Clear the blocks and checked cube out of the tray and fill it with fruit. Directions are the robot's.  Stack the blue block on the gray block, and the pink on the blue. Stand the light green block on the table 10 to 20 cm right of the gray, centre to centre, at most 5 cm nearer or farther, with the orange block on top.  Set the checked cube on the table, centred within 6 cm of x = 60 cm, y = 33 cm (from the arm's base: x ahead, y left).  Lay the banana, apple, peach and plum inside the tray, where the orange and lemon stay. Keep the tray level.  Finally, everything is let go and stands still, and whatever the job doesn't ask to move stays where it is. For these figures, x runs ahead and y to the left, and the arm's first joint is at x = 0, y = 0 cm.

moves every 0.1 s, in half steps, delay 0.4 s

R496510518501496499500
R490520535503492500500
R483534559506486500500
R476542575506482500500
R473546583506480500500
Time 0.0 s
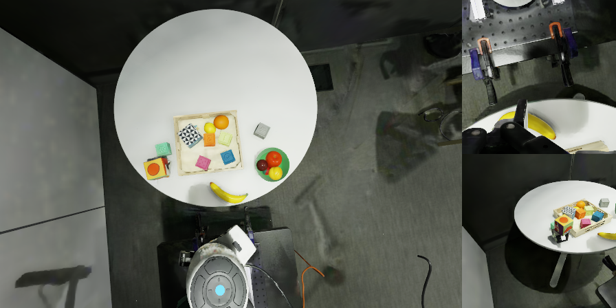C584 R486654195488596475401491511088e498577093

R472546588504480499500
R473544592504478499500
R473540595506478500500
R473540595506478500500
R473540595506478500500
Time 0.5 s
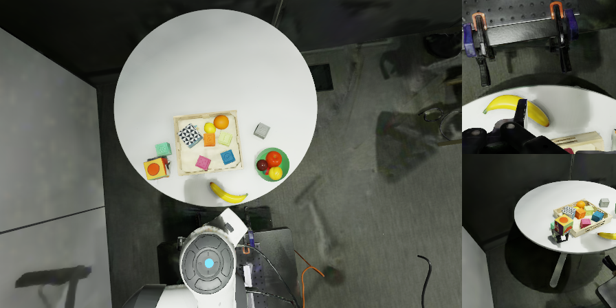C584 R483661205490597478400491503088e498574101

R473540595506478500500
R475542596506478500500
R475542596506478500500
R475542596504478499500
R473542598506478497500
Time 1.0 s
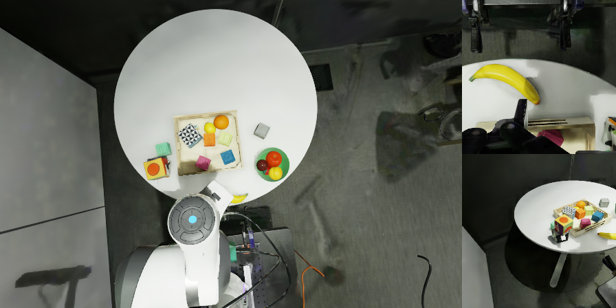C584 R478670219493598481401491491088e497568118

R475542599507478499500
R475544599507478499500
R477544599507478499500
R477544599506478497500
R477544599507478496500
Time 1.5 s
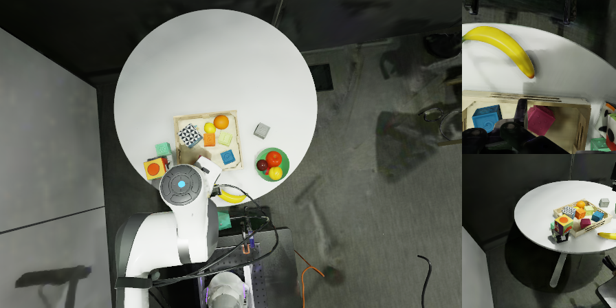C584 R474678234494598484403491479088e494567135

R476544600508478497500
R475546599508478497500
R476546598508478497500
R477546599508478497500
R476546600507478499500
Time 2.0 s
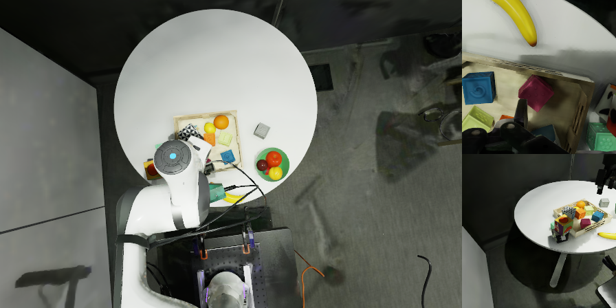C584 R469687250496599487406492468088e491569151

R476544600507478499500
R475546602508476497500
R475546602508476497500
R475546602510478499500
R475546599510478499500
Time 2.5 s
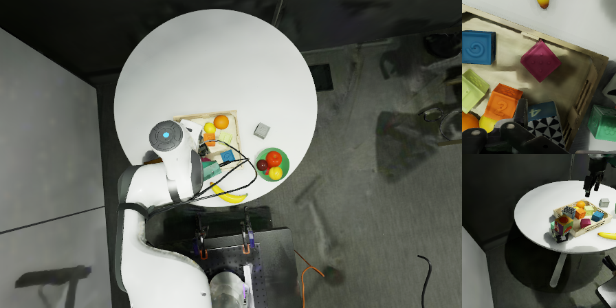C584 R465696265498600491410494456088e487574166

R483532576507484499500
R483530571507484499500
R484524566507486499500
R484522564507486499500
R489518554506488497500
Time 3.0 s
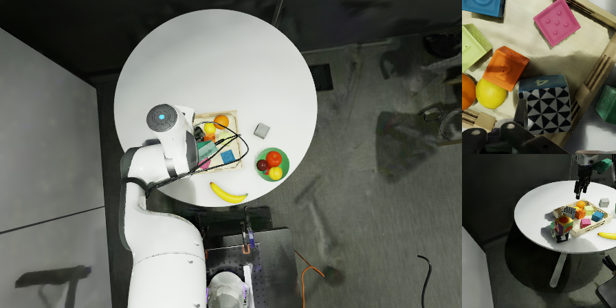C584 R461704278499600495416496447088e484581179

R489516548504488499500
R492514542504490499500
R492510540506490500500
R493510535504492499500
R494508534504492499500
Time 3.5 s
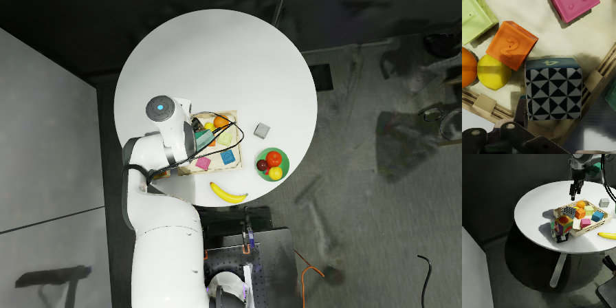C584 R458710288499600497420498441088e483587187

R494508534506492497500
R494508531506492497500
R496506527504492499500
R496502521504494499500
R497498520504496499500
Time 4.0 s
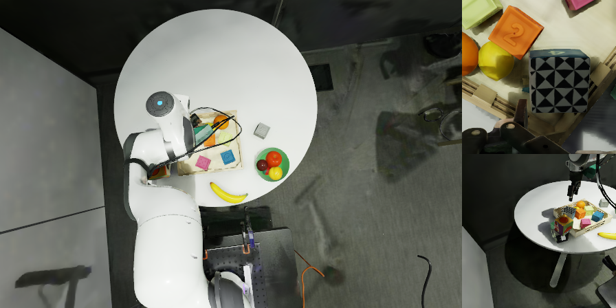C584 R457712292499600497422498438088e482591190

R499496518504496499500
R499494516504496499500
R499496516504496499500
R499496516
R499496516
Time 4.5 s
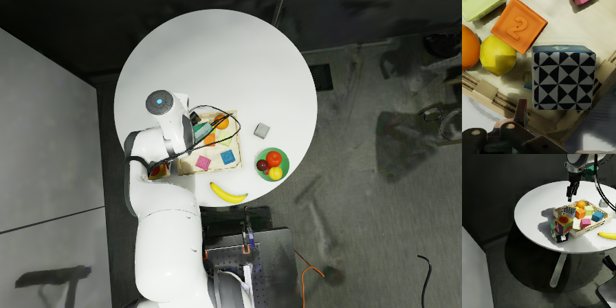C584 R457714294500600498423499437088e482592192

R500496514
R499496513
R499496513
R499496513
R499496513
R500496514
R499496513
R499498510
R499500507
R500500506
R500500506
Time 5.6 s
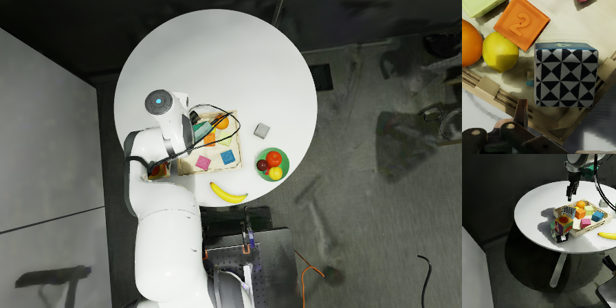C584 R457714295500600499423500436088e482592192

R500498506
R500498506
R499498504
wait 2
R500520500
R499538499
R499562496
R499576496
R500560494
R501556496
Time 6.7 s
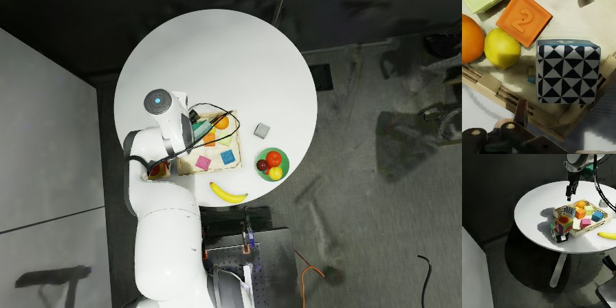C584 R456714296500600500424500435088e481593192

R501546496
R501542499
R501534499
R501530499
R500524500
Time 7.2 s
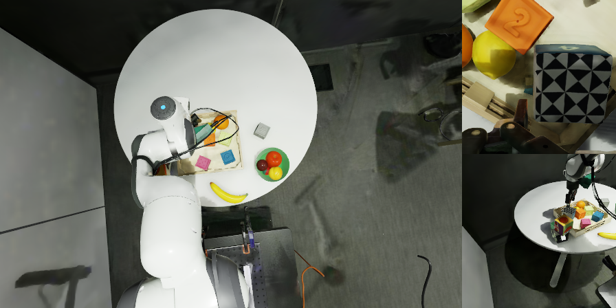C584 R456726295500600500424500435088e480598196

R501520501
R501518501
R501518501
R501518501
R501518501
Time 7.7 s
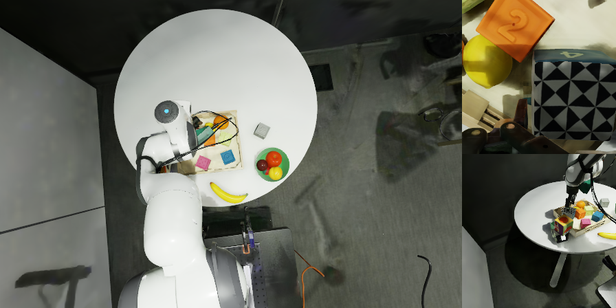C584 R456733295500600500424500435088e480601199

R500512503
R500506503
hold
hold
hold
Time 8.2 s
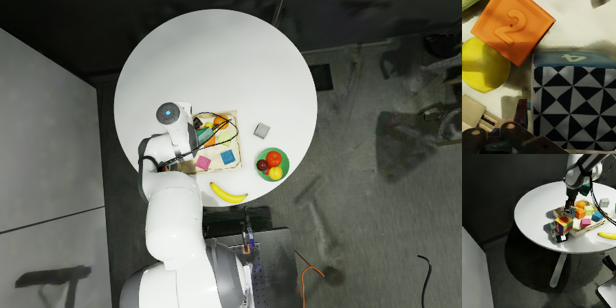C584 R456736295500600500424500435088e480603200

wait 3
R501510501
R500520506501502501500
R500530506
R500536506
R501532504
R501526504
R501516504500500500460
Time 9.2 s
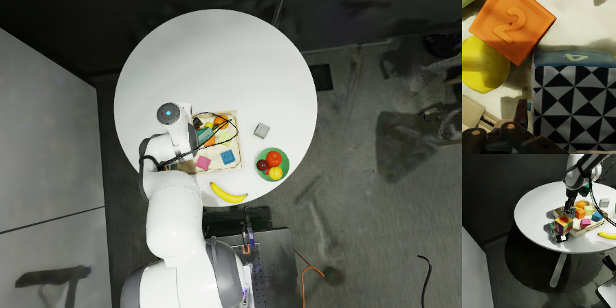C584 R456738295500600500424500435088e480604201

R501506504500500500460
R501502504500500500460
R500500503500500500460
R501502501500500500460
R501502501500500500460
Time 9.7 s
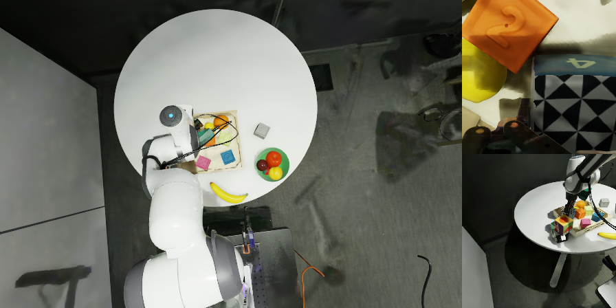C584 R456743295500600500424500435080e479607203

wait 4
R506474486496500499490
R510446470492500497490
R508406469492502497490
R508372469493502499490
R500364475493512499490
R491372475493524499490
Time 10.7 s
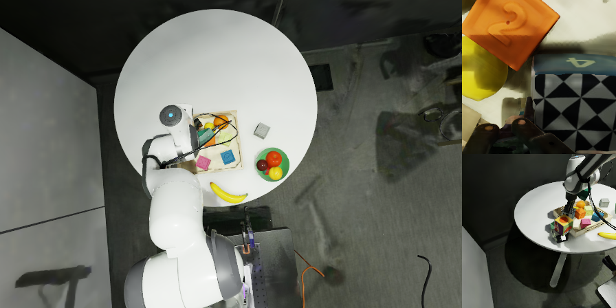C584 R456743296500600500424500435076e479607202

R469402480493538499490
R448428487493546499490
R429452494493550499490
R419464499494552500490
R414474504496554501490
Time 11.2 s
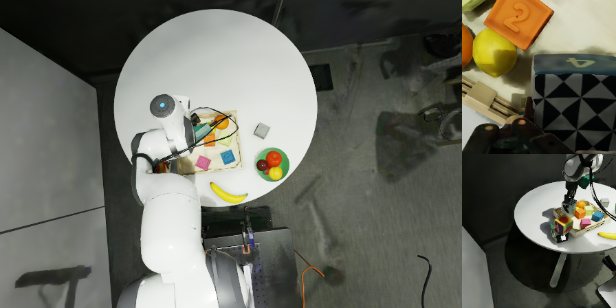C584 R455724297501600500420500441076e480599197

R409484509496556501490
R408492510496556501490
R405498507497556503490
R405502501497556503490
R405502496497556503490
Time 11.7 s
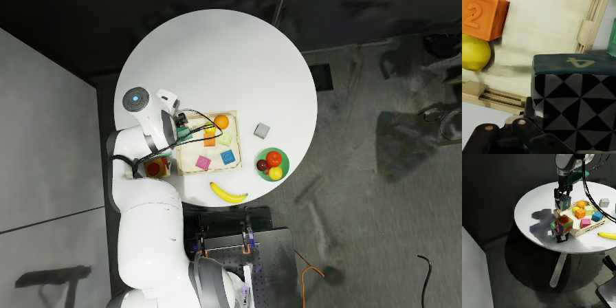C584 R442715298502600500405502468076e474598195

R409502483494556503490
R411500473494556503490
R417502462494556503490
R421502455493556501490
R425504445493556501490
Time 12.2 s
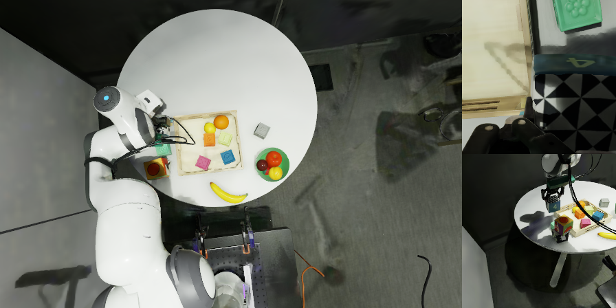C584 R424716300501600503400501503076e466603195

R429506441493554501490
R435510435492554503490
R441514429492556503490
R449520424492556503490
R455524418493556501490
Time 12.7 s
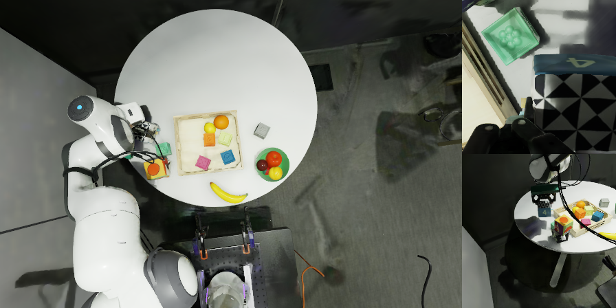C584 R408717294501600503407500537076e458606193

R466538426494552503490
R475550435497548503490
R491560455497534503490
R501562470497520503490
R506556483496512504490
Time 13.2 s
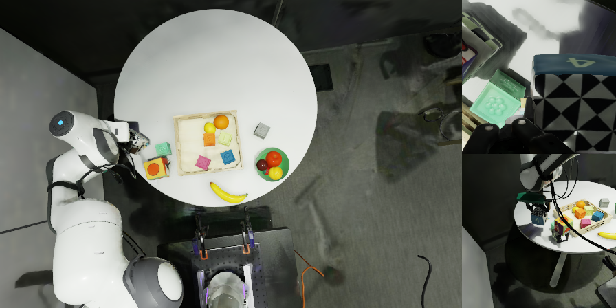C584 R395721284502600501425500566076e451607189

R506540489496508504490
R503530489496506504490
R499522490497504506490
R497520492497504506490
R497518492496504504490
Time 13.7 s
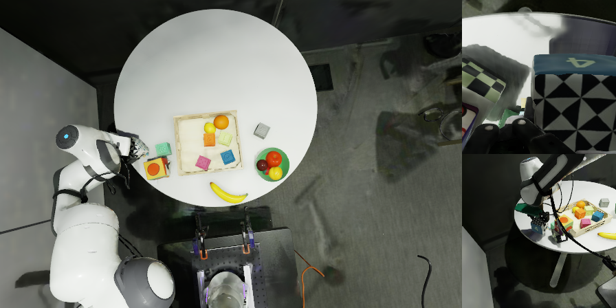C584 R393732278502600501436501577076e448609187

R497518489496504504490
R496518490496504504490
R494518492497504506490
R493512493497502506490
R493508493497502506490
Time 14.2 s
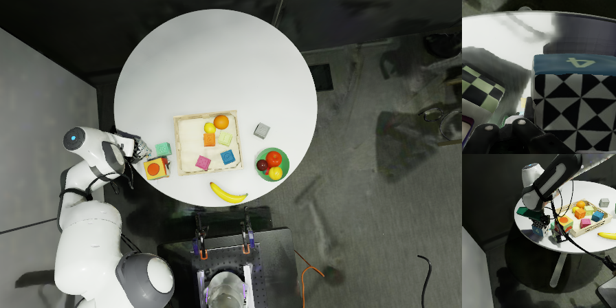C584 R394737278502600501437501577076e447612188

R492502492496502504490
R492498492496502504490
R492498492496502504490
R493498490496502504490
R493498490496502504490
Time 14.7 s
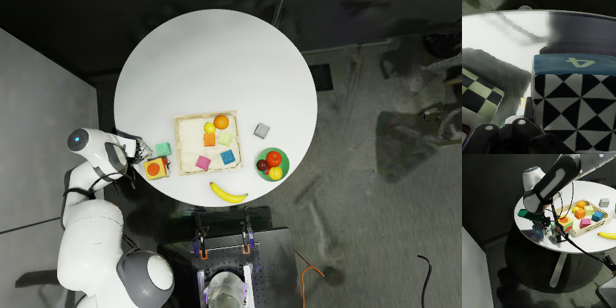C584 R394740278503600502437500577076e446613189

R493498490496502504490
R493498490496502504490
R493498490496502504490
R494498492496502504490
R496498493
R499498493
R500498494
R500498494
R500498494
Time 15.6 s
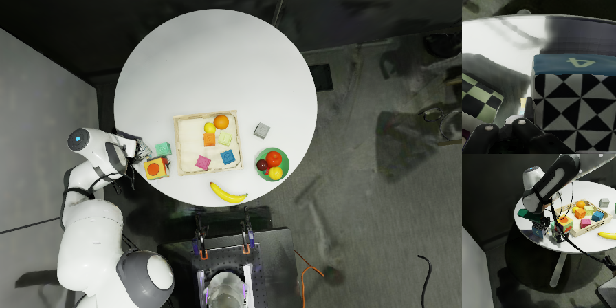C584 R393740277501600501438500578076e446613189

R500498494
R500498494
R500498494
R501498496
R501498496
R501498496
R501498496
R503498497
